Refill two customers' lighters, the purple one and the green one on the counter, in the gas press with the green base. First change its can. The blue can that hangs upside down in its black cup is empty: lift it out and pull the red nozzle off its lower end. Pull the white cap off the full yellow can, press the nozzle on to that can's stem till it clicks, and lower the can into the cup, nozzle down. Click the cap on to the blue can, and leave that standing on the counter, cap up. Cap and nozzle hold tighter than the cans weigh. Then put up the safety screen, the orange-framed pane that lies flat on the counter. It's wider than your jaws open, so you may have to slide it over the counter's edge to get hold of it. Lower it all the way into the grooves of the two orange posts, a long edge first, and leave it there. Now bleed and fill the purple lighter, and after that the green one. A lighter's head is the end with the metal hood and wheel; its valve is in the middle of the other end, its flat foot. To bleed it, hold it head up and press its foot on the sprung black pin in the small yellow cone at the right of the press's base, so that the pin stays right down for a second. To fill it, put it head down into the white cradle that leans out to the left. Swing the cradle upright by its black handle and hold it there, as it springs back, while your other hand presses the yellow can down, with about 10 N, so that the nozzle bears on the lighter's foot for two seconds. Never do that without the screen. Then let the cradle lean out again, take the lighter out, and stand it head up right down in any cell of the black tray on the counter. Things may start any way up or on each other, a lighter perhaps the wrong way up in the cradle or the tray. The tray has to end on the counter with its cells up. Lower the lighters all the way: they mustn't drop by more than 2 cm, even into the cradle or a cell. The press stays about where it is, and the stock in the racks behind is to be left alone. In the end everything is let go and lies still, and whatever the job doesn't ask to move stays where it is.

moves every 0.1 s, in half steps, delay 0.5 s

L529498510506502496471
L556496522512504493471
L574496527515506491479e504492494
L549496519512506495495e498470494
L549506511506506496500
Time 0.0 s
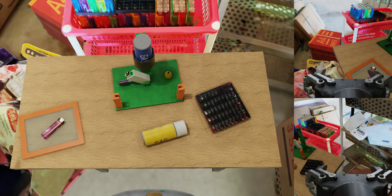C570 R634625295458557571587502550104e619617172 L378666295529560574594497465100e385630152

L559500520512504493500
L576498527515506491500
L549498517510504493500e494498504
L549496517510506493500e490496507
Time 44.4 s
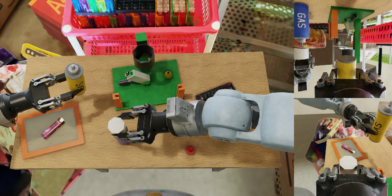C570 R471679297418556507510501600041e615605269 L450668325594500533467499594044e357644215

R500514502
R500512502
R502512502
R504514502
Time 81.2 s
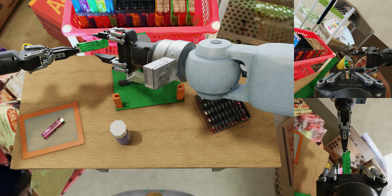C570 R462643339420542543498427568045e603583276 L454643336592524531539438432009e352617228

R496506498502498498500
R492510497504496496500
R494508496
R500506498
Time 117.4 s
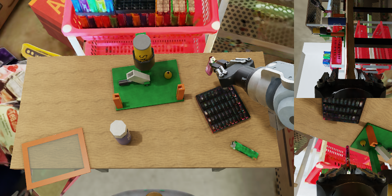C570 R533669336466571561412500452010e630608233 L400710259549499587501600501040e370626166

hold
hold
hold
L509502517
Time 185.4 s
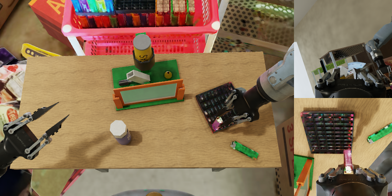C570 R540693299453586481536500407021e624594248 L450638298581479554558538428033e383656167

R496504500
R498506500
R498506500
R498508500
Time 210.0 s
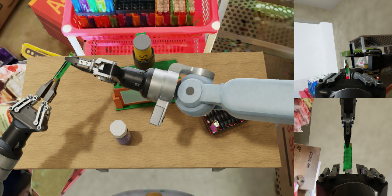C570 R448642328404493528501402479043e601614284 L442644319556484581583514446009e385661168

R557504484504500498500 L487508481496502504491
R565506486 L485510479496502506491
R547496489511498487500 L502514496491508515491
R538492498521498479500 L519520515483514523491
R532482506527498478500 L528520522482518527491
R532488506527498476500 L528516522482518527491
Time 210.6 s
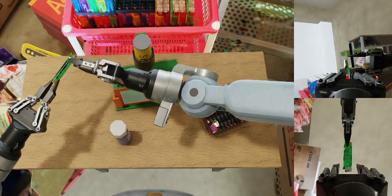C570 R454643326404493528500403478043e604613281 L441645317557486581582515445009e384659168

R532488506525498476500 L524516525482518527491e423444581
R532486504525498476500 L524516525482518529491e424434589
R532488504527498476500 L522520525482516529491
R532488504527498476500 L522518527482516527491
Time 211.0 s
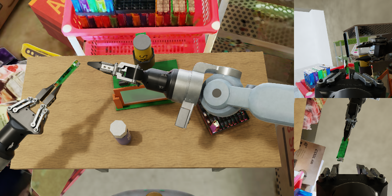C570 R464642325404503526487408463043e612606272 L444651319565507575573519435009e374651175

R534488506525498476500 L522520527482516527491
R532486506525498476500 L522522527480516529491
R533488508525498476500 L520522527480516529491e472372618
R531492508525496476500 L518520529482518529491
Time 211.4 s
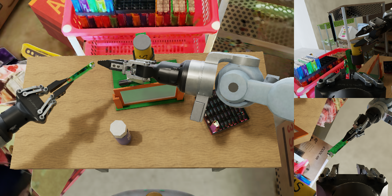C570 R470641326405516526472420447043e616600265 L450656324571531564560522423009e360637194

R531494512527498476500 L518524527480516527491
R531496516527498478500e511494477 L518526527480516527491
R531498516525498478500 L518526527480516529491
R531498518525498476500 L518524527480516529491
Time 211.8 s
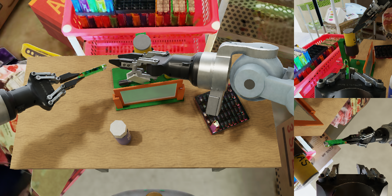C570 R476639326408526528462435435043e619596260 L455660328570551551547521414009e354619213

R529496518527498476500 L518522529480516527491
R527500518527498476500 L518524529480516527491
R527504518525498476500 L518522531482514529491
R527502518523498478500 L518520529482514527491
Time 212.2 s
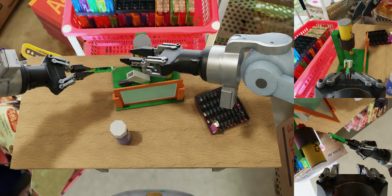C570 R482640329413537532453455424043e621593255 L460665333563570533532515407009e357594237

R519500511513498487500 L511512521489508515491
R510500507507500491500 L507512516496502506491
R509500507510500493500 L508516505e525486516
R508498505510498493500 L514516501e527482516
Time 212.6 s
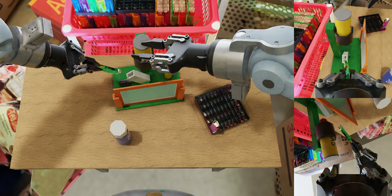C570 R489641333420546539449482416043e622591252 L465671337548587512517505402009e372577259

R508500503506500494500 L504514504
R506498504504500496500 L504508506500500502491
R504500504504500496500 L506506504
R504500504504500496500 L506508504
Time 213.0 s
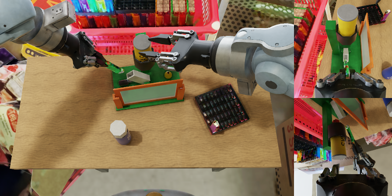C570 R491642334423548542448491415043e622590251 L468674339544589508514502401009e380572268

R504500504506500496500 L506508504498500502491e521486511
R504500502506498496500 L506508504e523484511
L500504504
L496498504
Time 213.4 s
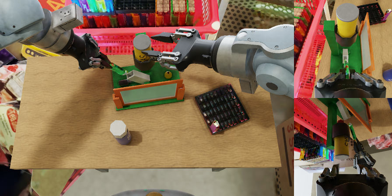C570 R493642335425550543448495414043e622590251 L469676340543590508513502401009e384570270

L498496502
L498496502
hold
hold
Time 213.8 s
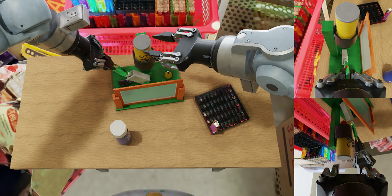C570 R493642335425550544449500414043e622590250 L470678340542590506513501401009e386569272

hold
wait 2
L504504502
L506506502500500498491
L508510501
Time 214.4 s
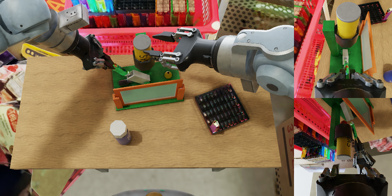C570 R493642335426550544449500414043e622590250 L470677341542590507513501401009e386569272

L510512501
L512506501
L516500501e519488509
L512502501500502498491e514490505
L506504502500502496491
L500508500501500490491
L498510500501500486491
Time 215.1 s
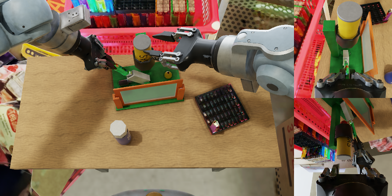C570 R493642335426550544449500414043e622590250 L472679341543590507514501401009e387569273

L494512498501500488491
L496512498501500490491
L496512500501500490491
L498514500501500490491
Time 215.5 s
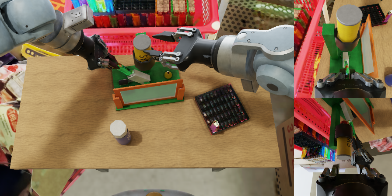C570 R493642335426550544449500414043e622590250 L474679341546588507513501401009e388570274

L498512498501500492491
L498508498
L500504500
hold
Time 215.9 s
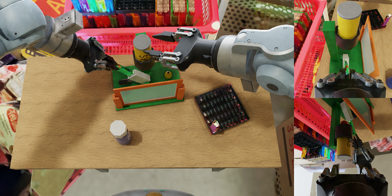C570 R493642335426550544449500414043e622590250 L473680341554584508513501401009e383573272

hold
L502516500501500490491
L504528500503500480491
L510536501501498486491
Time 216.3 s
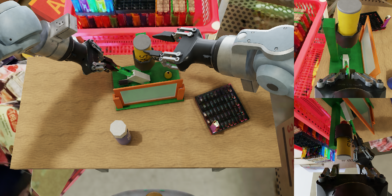C570 R493642335426550544449500414043e622590250 L472682341556582508513501401009e381576272

L516534503
L520524503
L512512501
L510510501
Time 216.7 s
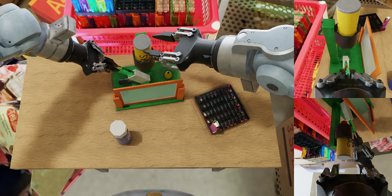C570 R493642335426550544449500414043e622590250 L473685341563577509513501401009e380579273

L512512501
L512512501
L510510501e501516508
L510508501e499516508
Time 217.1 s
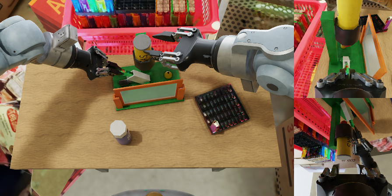C570 R493642335426550544449500414043e622590250 L475689341564577509513501401009e380582274

L508510501
L506508502
L506508502
L506504502
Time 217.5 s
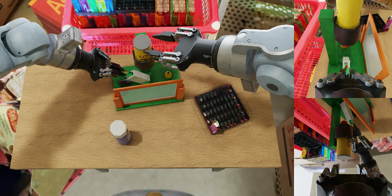C570 R493642335426550544449500414043e622590250 L478691342563577509513501401009e381583276

hold
hold
hold
R496504506500500500463 L502500500500500500527
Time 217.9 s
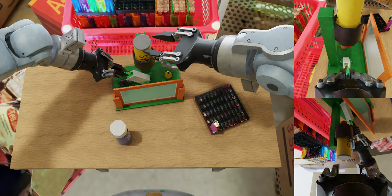C570 R493642335426550544449500414043e622590250 L479692342564577509513501401009e381585277

R493508510500500500463 L500500500500500500527
R489512511500500500474 L474494496499500492522
R489512513500500500493 L447488493501500482507
R491512513 L442518496502498472500
R491512513 L458548495504498466500e454584477
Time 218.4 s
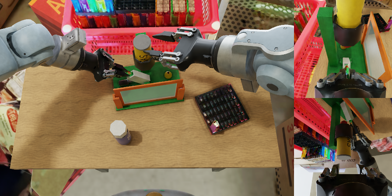C570 R493642336426550544449500414033e622590251 L479693342564577509513501401013e380585276

R495510508 L473548490499498480500e473562490
R494508506 L492540497499498488500
R494508506 L512530503503502486500
R492508507 L506544498499500488500
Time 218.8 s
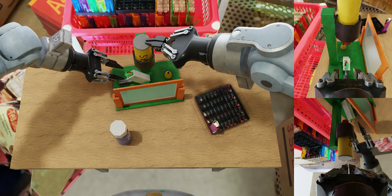C570 R491644338425550544449500414005e620589254 L472692342575565511513502401035e375591273

R494506504 L502532498499500492500
R496506504 L508520501
R496506504 L512516501e502518506
R496506504 L514512501e502516504
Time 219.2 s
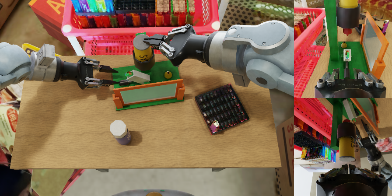C570 R490645340425550544449500414005e619589256 L471700341582556512513501401035e372601272

R496504502 L510512499
R496504502 L506512500
R496504502 L508510499
R496504502 L508510499
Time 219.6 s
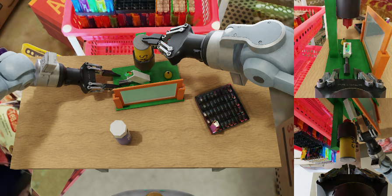C570 R489646341425550544449500414005e618588257 L472704341584553512513501401035e373605274

R496504502 L508508499
R496504502 L504506500
hold
hold
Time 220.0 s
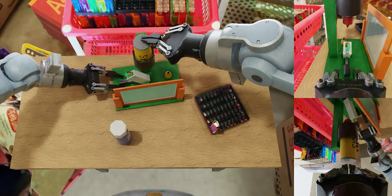C570 R489646341425550544449500414005e618588258 L474706342584553512514501401035e373607275

hold
hold
hold
hold
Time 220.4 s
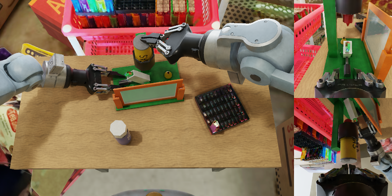C570 R489647342426550544449500414005e618588259 L475707342584553512513501401035e374607276

hold
L500500498500500500495
L500500498500500500495
L500500498500500500494
L500500498500500500494
L500500500500500500494
L500500500500500500494
L500500500500500500494
L500500500500500500494
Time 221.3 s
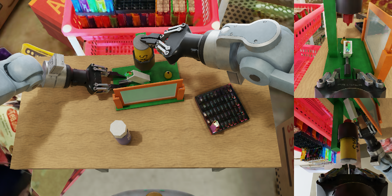C570 R488647342425550544449500414005e617588259 L475707342584553512513501401030e374607276

L500500500500500500494
L500500500500500500494
L500500500500500500494
L500500500500500500494
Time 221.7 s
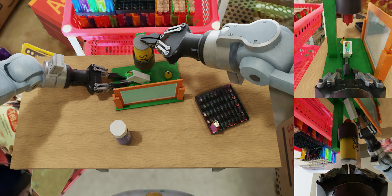C570 R488647342425550544449500414005e617588259 L475707342584553512513501401023e374607276

L498500502500500500494
L498500502500500500495
L498500502500500500495
L498500502500498500507
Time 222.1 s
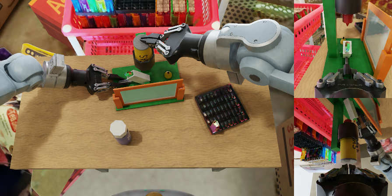C570 R488647342425550544449500414005e617588259 L475707341584553511513501401016e374608276

hold
hold
hold
hold
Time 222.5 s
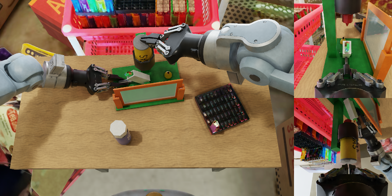C570 R488647342425550544449500414005e617588259 L475707341584553511513501401016e374608276

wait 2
L500498500500500506500
L502494500499500512500
L502488500497502518500
L502484500497502522500
L504482500500502526500
L506480500500502528500
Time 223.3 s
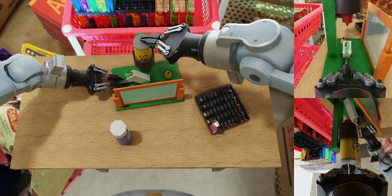C570 R488647342425550544449500414005e617588259 L475707341582555512514500401016e374605276

L508478499498502528500
L508478499498502528500e521466511
L510480501498502528500e523470513
L512480501498502526500
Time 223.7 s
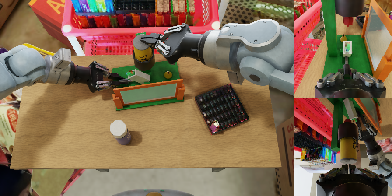C570 R488647342425550544449500414005e617588259 L475705341574567510514500401016e376600277

L512480501498502526500
L512480501498502524500
L512482501499502520500
L514482501499502518500
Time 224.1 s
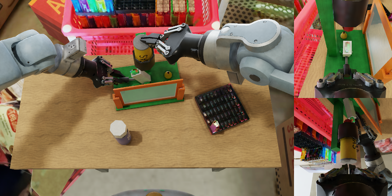C570 R488647342425550544449500414005e617588259 L476702341556583508514500401016e382591280

L512484501499502516500
L512486501499502514500
L512488501499502510500e547460511
L512488501499502508500e551456509
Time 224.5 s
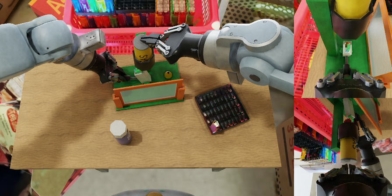C570 R488647342425550544449500414005e617588259 L477700341542590507514501401016e388585283

L512488501499502510500
L512490501499502512500
L510492501500502506500
L508494501e520482501
